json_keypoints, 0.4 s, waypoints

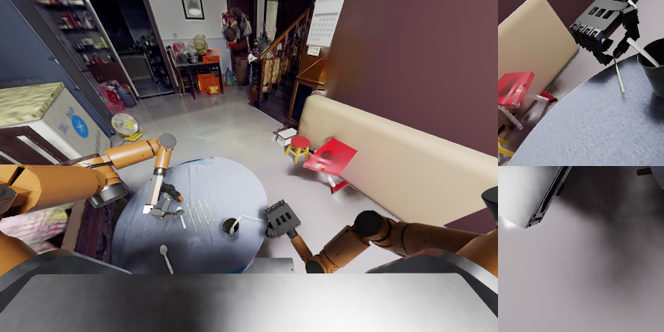R 441 -133 5, 12 1 -99, -98 19 -12, 0, tips -99 -87 134, -85 -95 132, -43 -75 98, -37 -90 43, -19 -109 35. L 428 322 202, 19 -70 -69, -97 -26 0, 42, tips -97 76 148, -97 118 152, -74 135 147, -37 91 42, -18 109 35. Base. Camera 95 -1 805, 71 0 -71, 0 -100 0
{"right": {"points": [425.6, -133.6, 123.7, 450.3, -134.5, 5.8, 430.8, -130.8, 3.4], "thumb": [-99.5, -87.3, 133.6], "index": [-85.5, -95.4, 131.6], "middle": [-43.3, -75.4, 97.9], "ring": [-37.2, -90.3, 42.5], "little": [-18.7, -108.9, 35.2]}, "left": {"points": [405.2, 405.4, 285.2, 397.6, 313.6, 202.3, 457.6, 329.6, 202.4], "thumb": [-96.6, 75.7, 147.6], "index": [-97.0, 117.8, 152.3], "middle": [-74.1, 135.4, 147.1], "ring": [-37.0, 90.6, 42.4], "little": [-18.3, 108.9, 35.2]}, "base": [0.0, 0.0, 0.000]}

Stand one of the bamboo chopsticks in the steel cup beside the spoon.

{"right": {"points": [426.4, -134.0, 177.4, 451.0, -134.5, 59.5, 431.5, -130.7, 57.1], "ring": [-37.5, -90.5, 42.3], "little": [-19.1, -109.2, 34.6]}, "left": {"points": [405.1, 405.4, 285.4, 397.8, 313.7, 202.5, 457.1, 329.5, 202.4], "thumb": [-97.3, 76.5, 146.8], "index": [-97.3, 118.2, 152.4], "middle": [-74.6, 136.1, 147.3], "ring": [-37.2, 90.8, 42.3], "little": [-18.6, 109.2, 34.7]}}
